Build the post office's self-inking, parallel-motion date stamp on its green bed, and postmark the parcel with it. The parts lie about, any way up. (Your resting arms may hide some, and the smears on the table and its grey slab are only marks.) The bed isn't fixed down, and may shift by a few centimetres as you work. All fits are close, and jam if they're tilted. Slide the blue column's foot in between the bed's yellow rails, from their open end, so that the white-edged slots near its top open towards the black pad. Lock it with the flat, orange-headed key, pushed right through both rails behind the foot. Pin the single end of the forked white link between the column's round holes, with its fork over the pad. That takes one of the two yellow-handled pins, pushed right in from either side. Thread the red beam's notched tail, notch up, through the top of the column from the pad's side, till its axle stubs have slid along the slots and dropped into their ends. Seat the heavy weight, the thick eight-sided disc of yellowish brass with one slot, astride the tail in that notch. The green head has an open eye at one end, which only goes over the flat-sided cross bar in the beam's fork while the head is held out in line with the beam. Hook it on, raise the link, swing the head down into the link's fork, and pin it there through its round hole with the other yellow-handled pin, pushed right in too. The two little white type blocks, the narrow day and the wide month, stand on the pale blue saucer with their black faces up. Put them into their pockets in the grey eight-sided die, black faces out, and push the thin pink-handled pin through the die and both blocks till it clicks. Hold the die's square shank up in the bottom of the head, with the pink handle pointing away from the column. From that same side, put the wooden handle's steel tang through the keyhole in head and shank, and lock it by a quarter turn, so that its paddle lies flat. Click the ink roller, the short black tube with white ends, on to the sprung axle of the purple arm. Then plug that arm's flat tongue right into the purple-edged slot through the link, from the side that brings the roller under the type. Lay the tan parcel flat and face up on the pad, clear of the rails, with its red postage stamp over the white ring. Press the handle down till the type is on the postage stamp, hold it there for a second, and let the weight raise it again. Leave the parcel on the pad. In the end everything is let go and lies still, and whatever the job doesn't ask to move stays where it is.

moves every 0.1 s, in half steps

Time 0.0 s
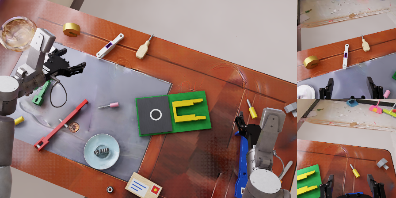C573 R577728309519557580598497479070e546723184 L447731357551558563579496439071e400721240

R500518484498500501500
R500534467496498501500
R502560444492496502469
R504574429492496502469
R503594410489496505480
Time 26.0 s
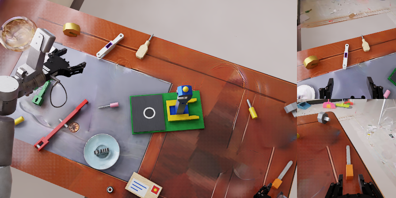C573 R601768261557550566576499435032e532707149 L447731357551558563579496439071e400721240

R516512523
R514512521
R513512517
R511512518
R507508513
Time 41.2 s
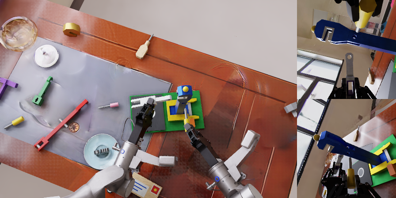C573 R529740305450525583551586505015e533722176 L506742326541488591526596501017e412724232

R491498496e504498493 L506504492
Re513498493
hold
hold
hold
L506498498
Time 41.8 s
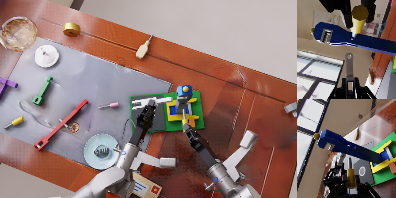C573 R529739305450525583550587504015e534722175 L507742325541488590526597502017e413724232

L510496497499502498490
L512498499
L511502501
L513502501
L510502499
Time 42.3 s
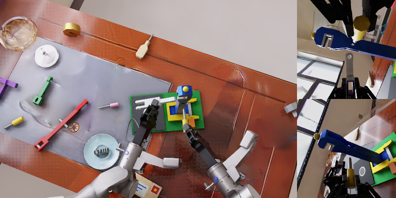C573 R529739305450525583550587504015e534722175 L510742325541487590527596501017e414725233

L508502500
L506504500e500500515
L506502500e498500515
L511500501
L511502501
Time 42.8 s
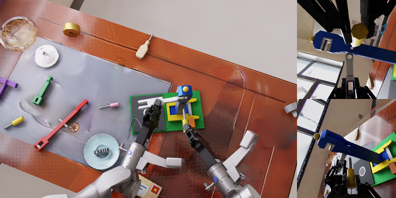C573 R529739305450525583550587504015e534722175 L512742325542487590526596501017e416725235

L513502501
L515502500
L513502501
L513502501
L515502500e507500517
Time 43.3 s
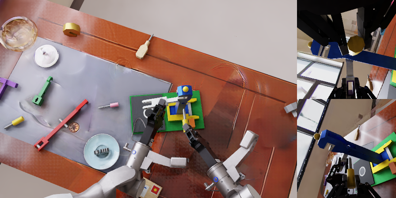C573 R529739305450525583550587504015e534722175 L515742325541488590527596501017e418725236

L513500501e505500519
L508498500
hold
L498504501
L498504501
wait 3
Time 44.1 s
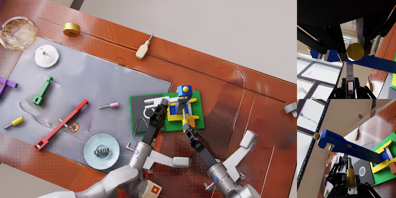C573 R529739305450525583550587504015e534722175 L517742326541487590527596501017e419725238

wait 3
R500500506
R499498513
R500498515
R498498515e523500502
R498500515e527500501
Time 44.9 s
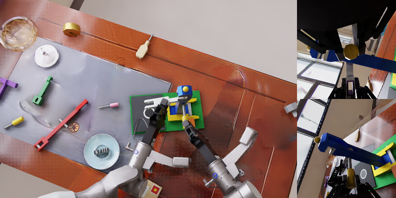C573 R529739308450525583549587504016e536722177 L516742326541488590527596501017e419725238

R498502509
R500500508
R500500508
R500500508
R500500508e517500502
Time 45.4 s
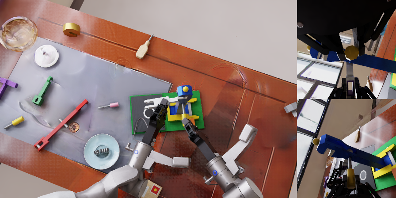C573 R528739310450525583550587504016e538722178 L516742326541488590526596501017e419725238

R501500510e517500502
R499502513
R500500515
R500500515
R500500515
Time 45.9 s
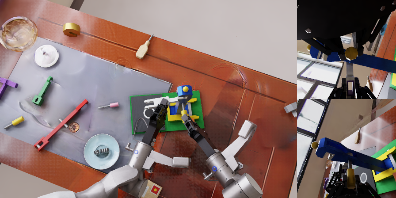C573 R528739312450525583550587504016e540723180 L516742326541488590527596501017e419725238

R498500517
R500500515
R500500515e512500507
R500500515e513500509
R499500513
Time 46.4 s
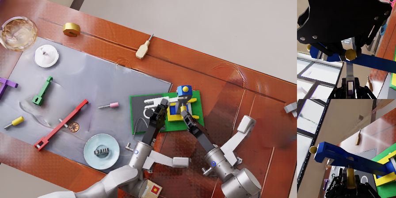C573 R528739315450525583550587504016e541723183 L516742326542488590527596501017e419725238

R500500515
R500500515
R499500513
R499500513
R500500508
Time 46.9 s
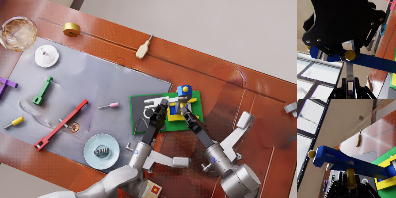C573 R528739318450525583550587504016e542723185 L516742326541488590527596501017e419725238

hold
hold
hold
R501500502502502499514 L502500499500500500514
R501500502502502499508 L502500499500500500508
R500500500500500500505 L500500500500500500505
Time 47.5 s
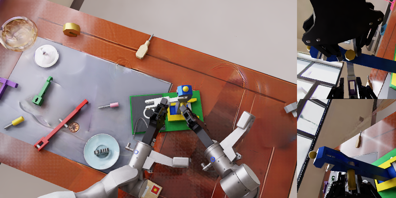C573 R528739318450524583550587505024e542723185 L516742326542488590526596501025e419725238

hold
hold
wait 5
R510496483
R520492468
R526492458 L493502483
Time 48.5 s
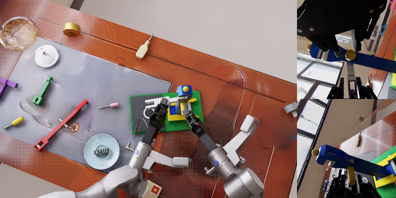C573 R530737315450524583550587505024e542723182 L516742325541487590527596501025e417725238

R526490456 L484504465
R514496474 L471512454500504506500
R504502491 L462514452499508511500
L441518472499522533500e378470532
L427520490501536551500e340442574
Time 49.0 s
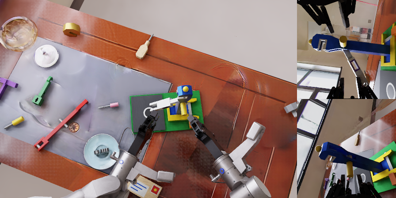C573 R533736310450524583550586504024e543722178 L506746317553497585510599498025e401720239

Re513496494 L410514503506540561500
Re515496494 L411512501506542561500
L409512501506544561500
L406514504504544563500
L405512507504542563500
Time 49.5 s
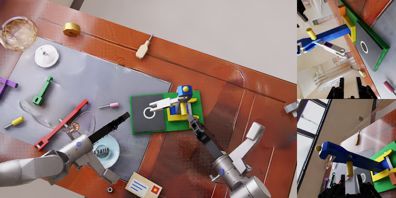C573 R533737310450524583550586505024e545721178 L483751316574532559456589507025e367690259

L405512507506542562500
L405512509506542562500
L404514513506540562500
L405512515508540562500
L405512515506540562500
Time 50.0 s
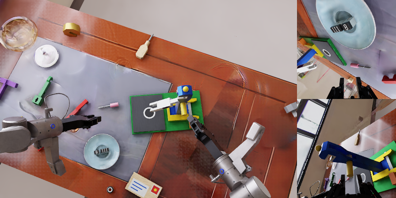C573 R533737310450524583550587504024e545721177 L459757315562572532422552535025e359663265

L405510515506540562500
L407508516508540560500
L413508517507538556500
L420508517506534552500
Re510498497 L441506513504526540500
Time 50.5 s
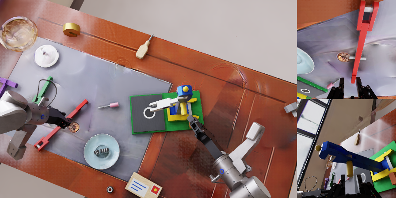C573 R533737310450524583550587504024e545721177 L435761317526595519424508564025e359659266

Re512498497 L457504511502520531500
L479502508502510514500
L498498509
hold
hold
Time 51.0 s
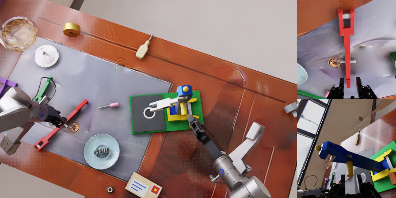C573 R533737310450524583550587504024e547721177 L432762318518597518428500569025e359662267

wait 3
L503516503
L508530506
L513536501
L513536501
L509532502
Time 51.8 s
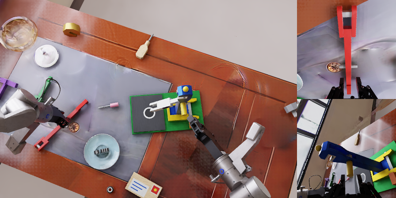C573 R533737310450524583550587504024e547721177 L433768319518597519428500569025e361668268

L507528502
L507526502
L506526500
L504518501
L504512499
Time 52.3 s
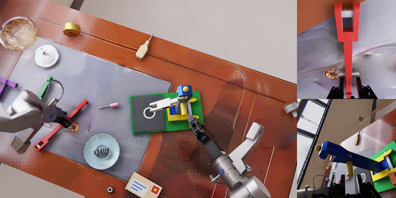C573 R533737310450524583550587504024e547721177 L434774320518597519428500569025e363673269

L503506497500500500475
L501502498500500500475
L501502498500500500488
L501502498500500500489
L501502498500500500489
L501502498500500500489
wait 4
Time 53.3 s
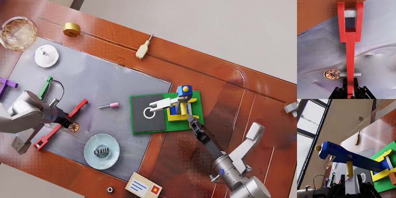C573 R533737310450524583550587504024e547721176 L435774320517597519428499569012e363673269

R511492480 L501482498
R523484461 L501462498
R492474461521494484505 L521450492491494488490
R451468470540488471505 L542450487482490478490
R395472485555480458500 L566464474470482466490
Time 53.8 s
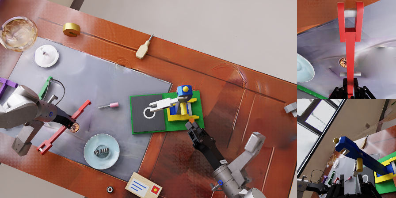C573 R529730305449514585562574525027e549718170 L441766315528596509425516564012e362670269

R368474502565478450500 L582476466461474454490
R351474508570476450500 L586478465456472452490
R357468513572476450500 L580476464455470456490
R357468515570478450500 L575468472453468457490
R360466517572478450500 L571462473451468457490
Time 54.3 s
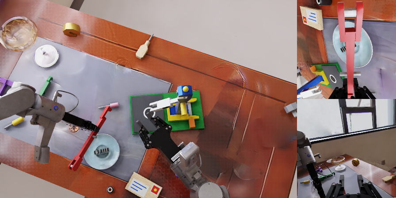C573 R493722307434489574574505567028e549721178 L463758305566573485431568524012e364676269

R372468515564480454500 L564458483450466459490
R389468517557482458500 L560456486446466461490
R414474512546486469500 L554456492444466461490
R435478511536490478500 L548456493444464461490
R467490507517494487500 L537458500442464462490
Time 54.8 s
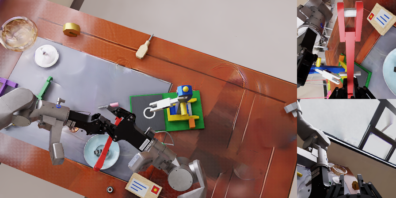C573 R470716309421483558559455567028e545724193 L478745303593534485463586465012e366682267

R491494504 L532460504443466463490
L524462512443466463490
L519462516441464464490
L510470520441464464490
R495508497 L507460533442462460490
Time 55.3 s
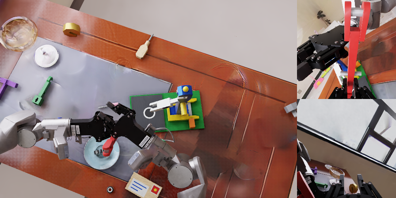C573 R471714311421481559560454566028e545724195 L483738305600501507505557418015e367688263

R490516492 L499456544443458455488
R489520490 L492456548443458455485
R489522489495496497500 L482460550445456455482
R490526486495496495500 L474462557448452454479e506530461
R491524490495498497500 L472476536454460458480e507530455
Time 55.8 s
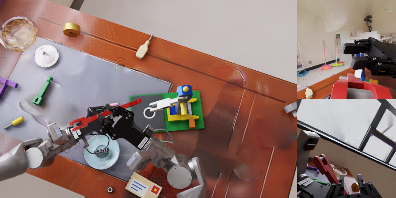C573 R470716310420483558558455567028e545724195 L479732315585479548549501413012e369694256

R499504498 L472502510453468465489
L476502511466474472489
L483500505475480478489
L490498503486488487490
L498496501497496495490e500506485
